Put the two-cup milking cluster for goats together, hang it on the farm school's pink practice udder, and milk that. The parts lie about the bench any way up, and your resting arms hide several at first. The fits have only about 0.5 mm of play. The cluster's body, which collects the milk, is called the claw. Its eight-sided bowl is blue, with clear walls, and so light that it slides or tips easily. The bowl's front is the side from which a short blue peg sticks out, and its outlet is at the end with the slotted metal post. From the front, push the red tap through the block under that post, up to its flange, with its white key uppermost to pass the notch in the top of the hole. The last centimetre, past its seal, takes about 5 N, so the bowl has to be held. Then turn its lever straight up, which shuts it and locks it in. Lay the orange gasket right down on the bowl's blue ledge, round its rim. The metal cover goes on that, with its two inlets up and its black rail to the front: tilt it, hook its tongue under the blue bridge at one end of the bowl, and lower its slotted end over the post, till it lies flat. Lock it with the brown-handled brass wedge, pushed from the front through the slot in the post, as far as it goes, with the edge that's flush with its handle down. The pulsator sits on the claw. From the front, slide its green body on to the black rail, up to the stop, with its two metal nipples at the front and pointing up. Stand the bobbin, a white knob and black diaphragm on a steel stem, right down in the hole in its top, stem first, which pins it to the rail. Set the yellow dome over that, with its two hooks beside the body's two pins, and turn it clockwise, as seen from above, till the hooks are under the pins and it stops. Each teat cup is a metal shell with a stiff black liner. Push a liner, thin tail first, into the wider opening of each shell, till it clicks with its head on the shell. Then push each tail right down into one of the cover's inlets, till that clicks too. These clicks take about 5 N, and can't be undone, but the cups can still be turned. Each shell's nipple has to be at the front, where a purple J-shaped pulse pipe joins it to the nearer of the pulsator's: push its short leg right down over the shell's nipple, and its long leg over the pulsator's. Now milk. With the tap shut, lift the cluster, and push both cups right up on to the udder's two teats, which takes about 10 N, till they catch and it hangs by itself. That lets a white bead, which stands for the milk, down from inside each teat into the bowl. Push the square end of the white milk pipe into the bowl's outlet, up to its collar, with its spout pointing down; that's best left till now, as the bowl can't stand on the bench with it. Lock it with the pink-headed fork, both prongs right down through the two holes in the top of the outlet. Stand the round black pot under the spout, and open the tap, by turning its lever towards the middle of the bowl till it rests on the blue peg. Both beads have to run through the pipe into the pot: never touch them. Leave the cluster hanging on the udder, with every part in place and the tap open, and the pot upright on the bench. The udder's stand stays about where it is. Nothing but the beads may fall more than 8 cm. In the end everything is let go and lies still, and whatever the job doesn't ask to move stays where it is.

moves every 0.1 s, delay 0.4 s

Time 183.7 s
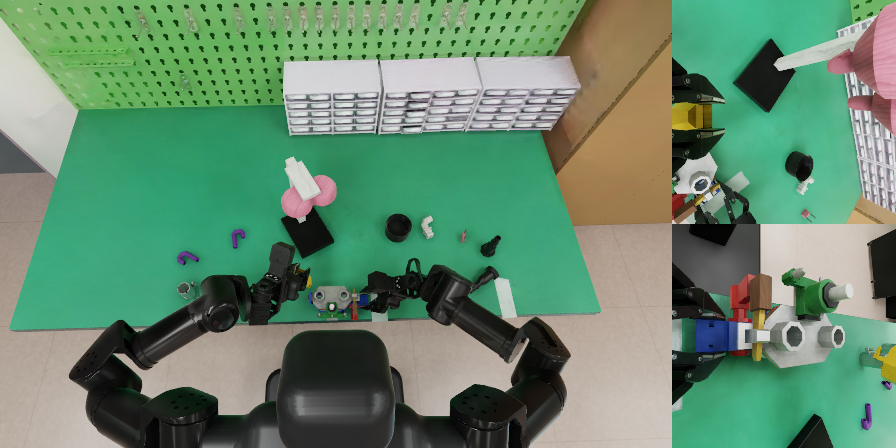C563 R520805340433574499498499600032e605725280 L479765350538570561589490456026e386722275

L520492487502507500490
L518496487503507501490
L517498485504509502490
L519498482503509502490
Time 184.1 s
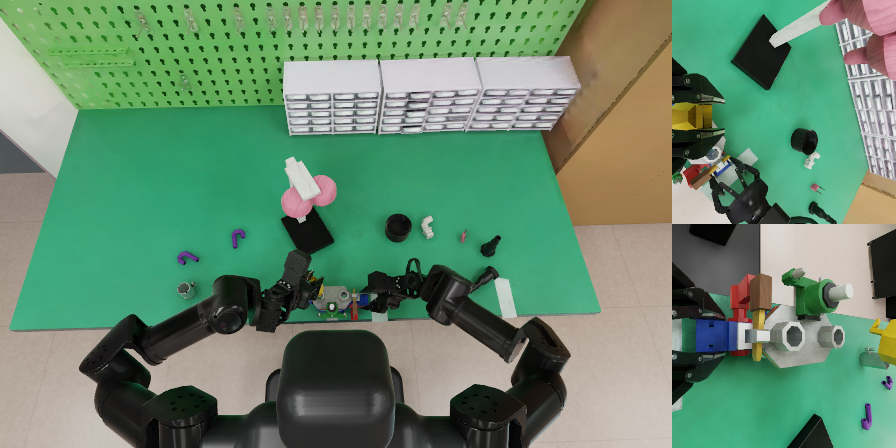C563 R520805340433574499498499600032e605725280 L488763343543570557584493446026e389724278

L515497487503507501490e509507503
L512497491502505500490e507507501
L507502495
L504505499501501500490
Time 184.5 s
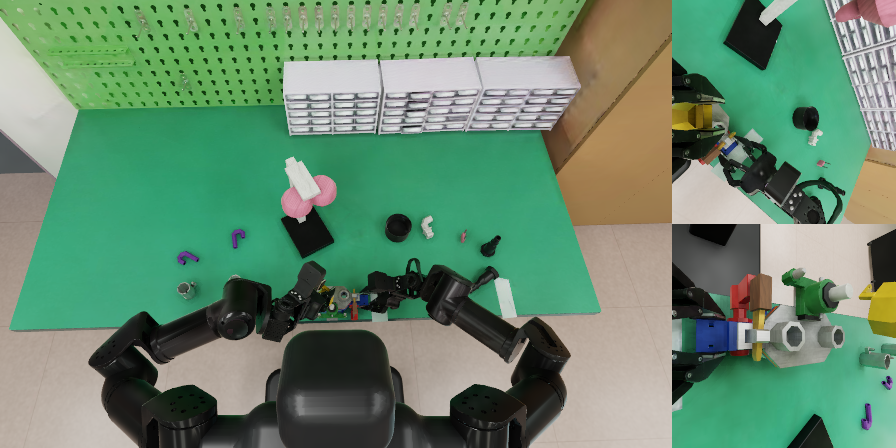C563 R520805340433574499498499600032e605725280 L495762337547570554577497437026e392725280

L503507499
L503506499
L503506499
L503506499501501499490
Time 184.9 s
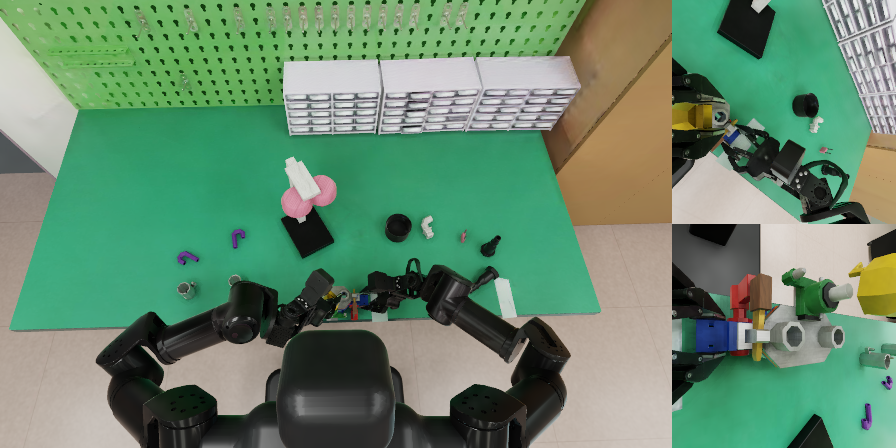C563 R520805340433574499498499600032e605725280 L499763333549569553573500432026e394727280

L502506499
L500503500
hold
L500499502
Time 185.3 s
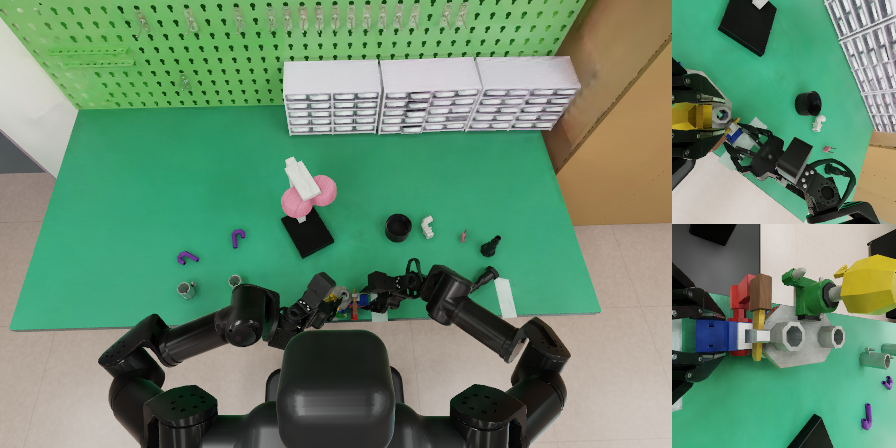C563 R520805340433574499498499600032e605725280 L500766333550569553573500431026e394729280

L500499502
L500499502
hold
hold
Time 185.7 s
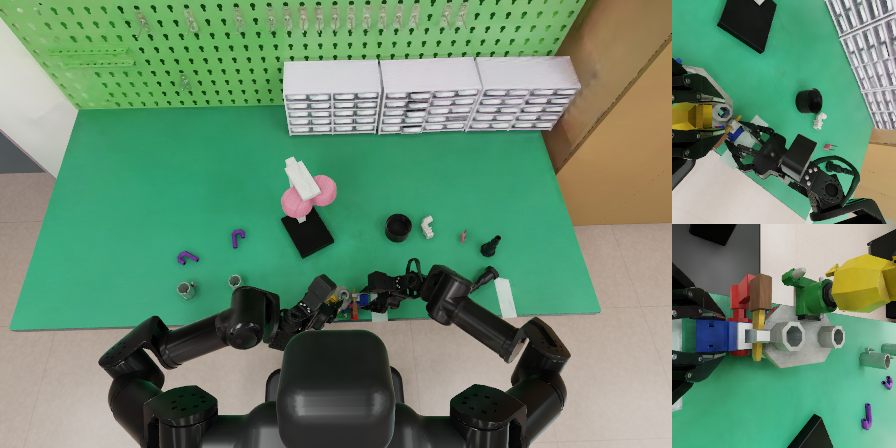C563 R520805340433574499498499600032e605725280 L500767332550569552572500431026e394729279

hold
L501500501501500501490
L501501501502500503490
L502505500
L502507500
L501509500
L500508499
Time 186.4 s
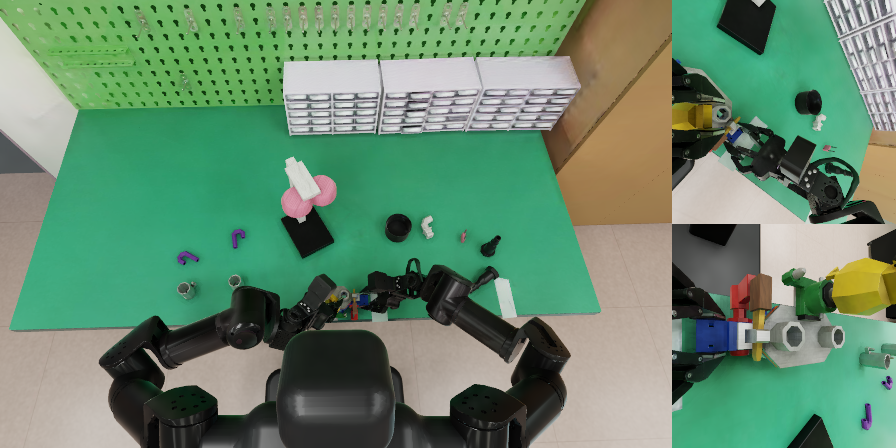C563 R520805340433574499498499600032e605725280 L500767333549569553572501431026e395729279

L500507499
L499508499
L498506498
L497503498
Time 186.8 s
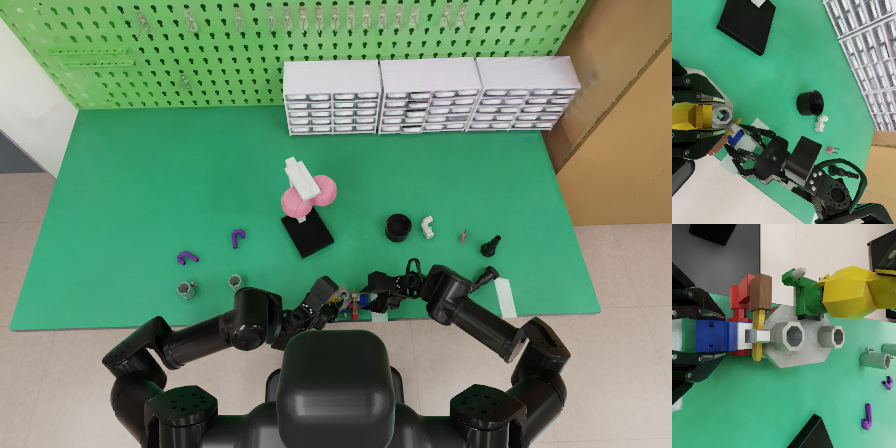C563 R520805340433574499498499600032e605725280 L500770333549569554572503431026e395730279

L498501497
L499501497
L499501498501500499490
L498502498
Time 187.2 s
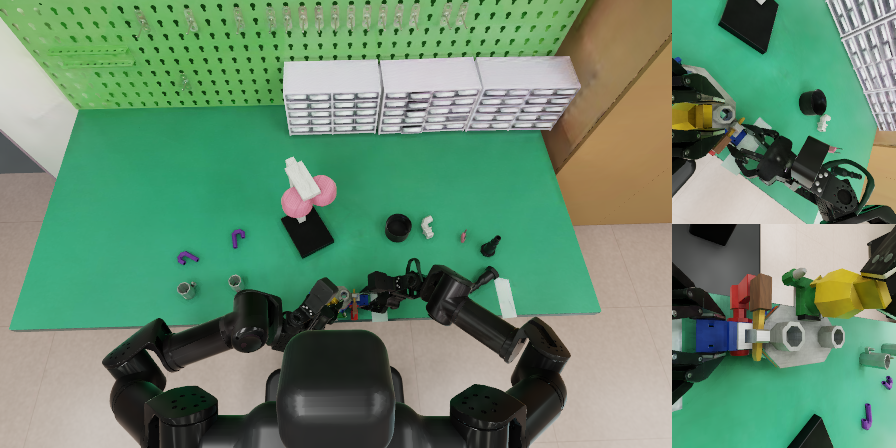C563 R520805340433574499498499600032e605725280 L500772333549569554572503431026e395730278

L498502498
L498501498
L499501498
L499502499
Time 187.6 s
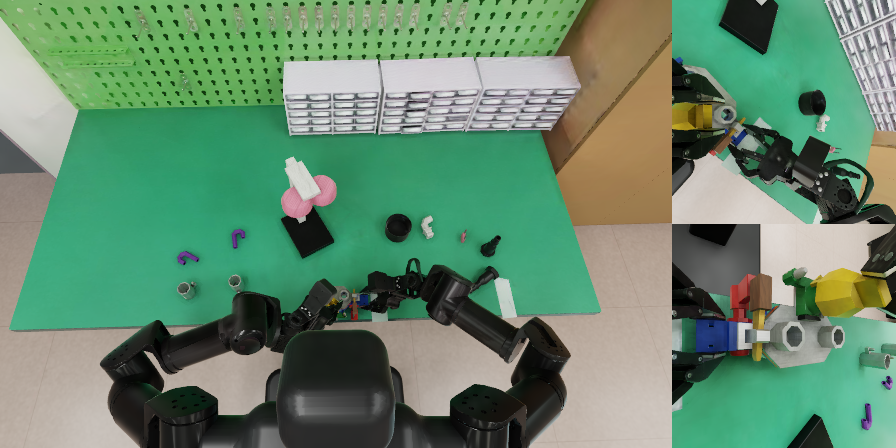C563 R520805340433574499498499600032e605725280 L500772332549568555572503431026e394730277

L499502499
L499501499
L499501499
L499501499
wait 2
L498502498500500499490
L497502497500501498490
L496503496503501496490
L496503496506500494490
L496503496506499493490
L496504496506499494490
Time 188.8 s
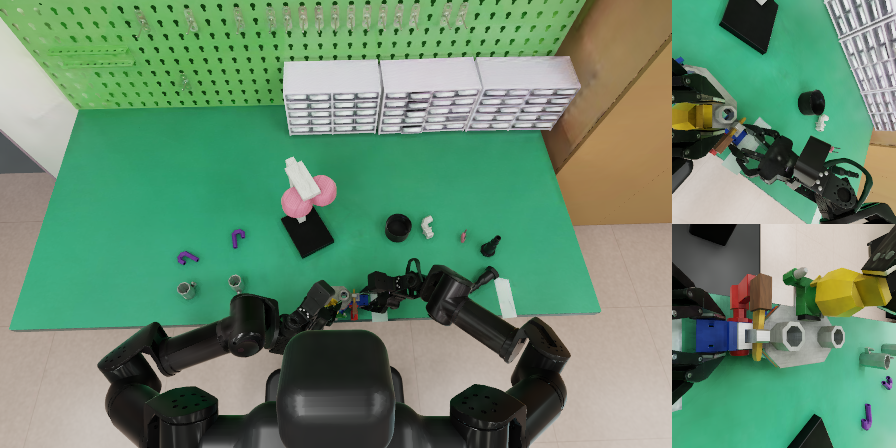C563 R520805340433574499498499600032e605725280 L499772332551567555572502431025e393730275

L498503497505502495490
L499503499504504495490
L500502501502502497490
hold
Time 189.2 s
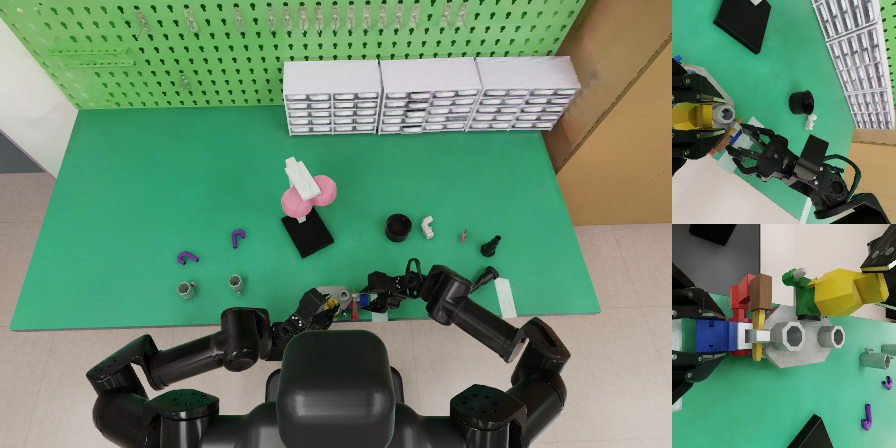C563 R520805340433574499498499600032e605725280 L498773331556557560572502431025e388728269

hold
hold
L501500500500506501490
L501500500500513501490
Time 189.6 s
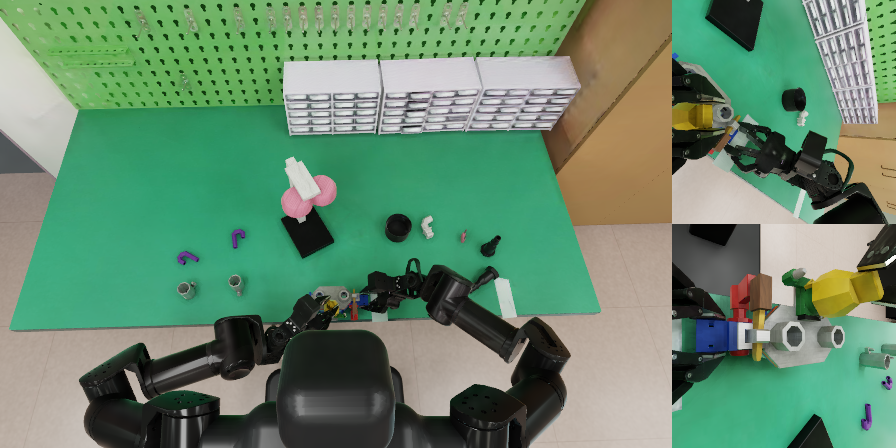C563 R520805340433574499498499600032e605725280 L498773330561552560570502428025e386727266

L499500501499515501490
L499500501499515501490
L499500501500515501490
L499500501500514501490
L499500501500514501490
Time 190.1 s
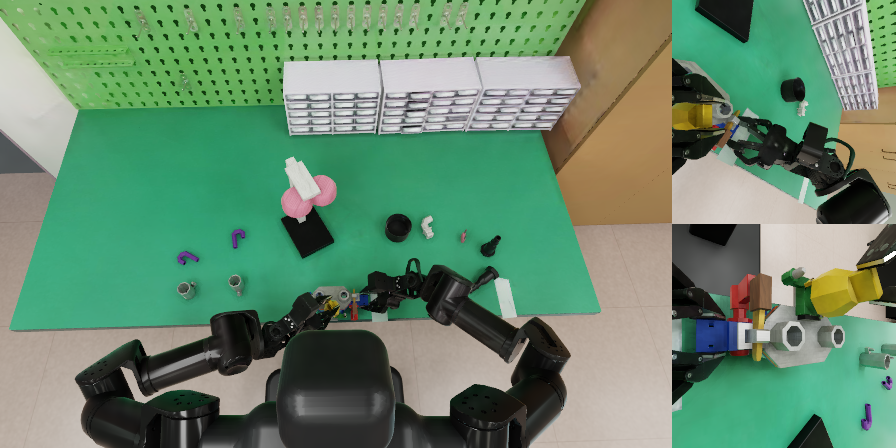C563 R520805340433574499498499600032e605725280 L498773330567552553561502421025e385725267

L499500501500514500490
L499500501500514500490
L499500501501514500490
L500500501501514500490
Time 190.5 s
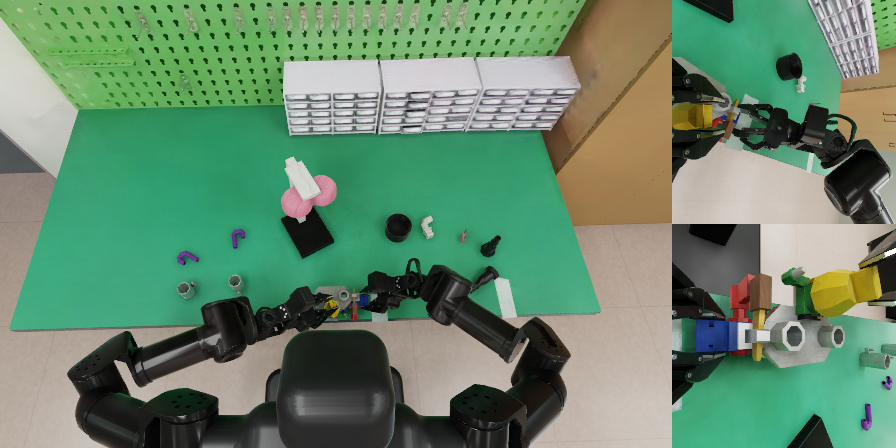C563 R520805340433574499498499600032e605725280 L498773330576553537542501409025e383721270

L500500501500513501490
L500500501500514501490
L500500501500514500490
L500500501500514500490
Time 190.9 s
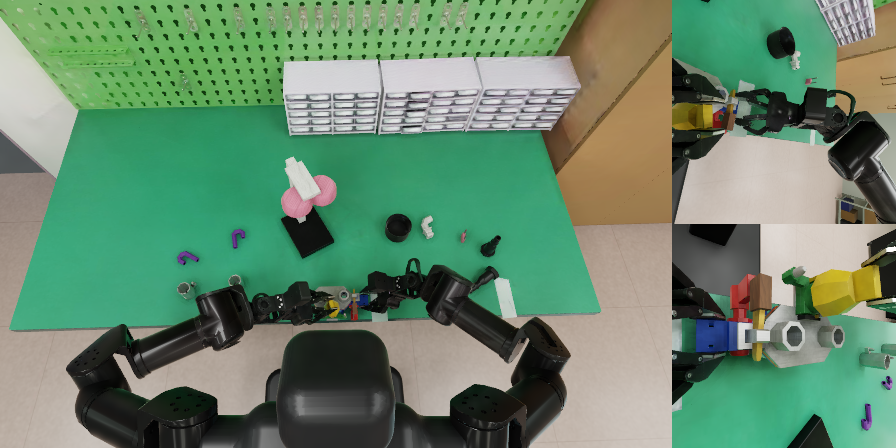C563 R520805340433574499498499600032e605725280 L498773329583553520522502403025e383719273

L500500501501514500490
L500500501501508500490
hold
hold
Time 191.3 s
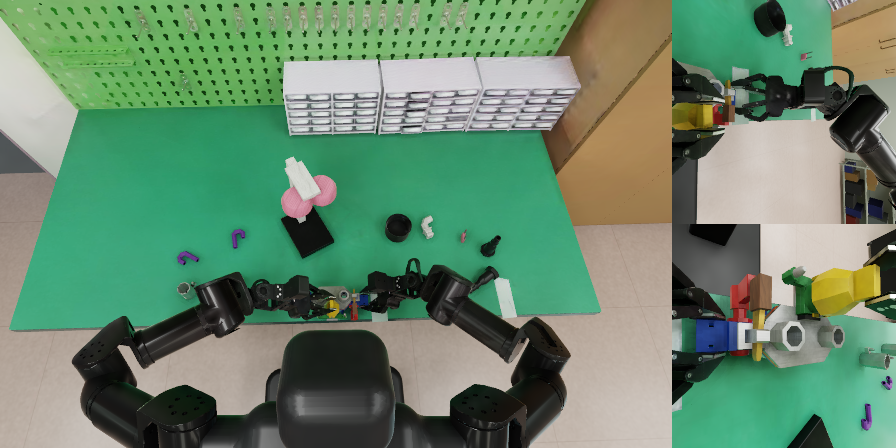C563 R520805340433574499498499600032e605725280 L498773329585553503502501400025e385719277

hold
R500500501500500500516 L500500501500501501514
R500500501500500499516 L500500501500500500513
R499498501500500500513 L501500501500500500511
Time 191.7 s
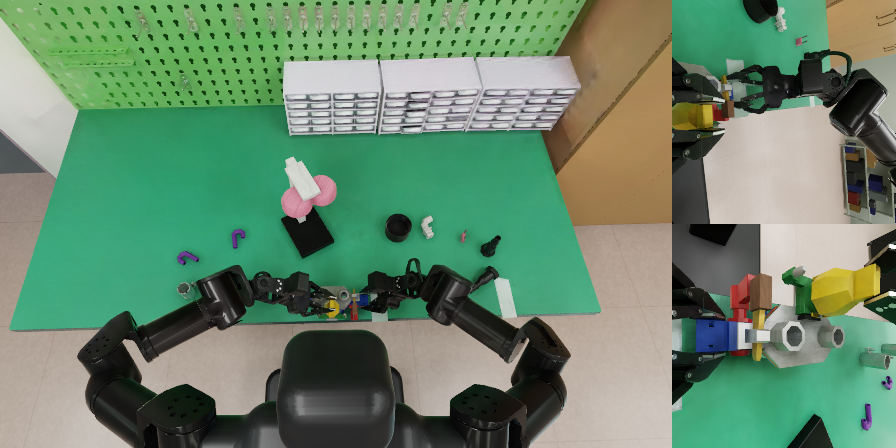C563 R520805340433574499498499600032e605725280 L498773329585553495493501400026e387719279

R496495501 L502498500
R497496502 L501498500
R498497502 L501498500
R499498501
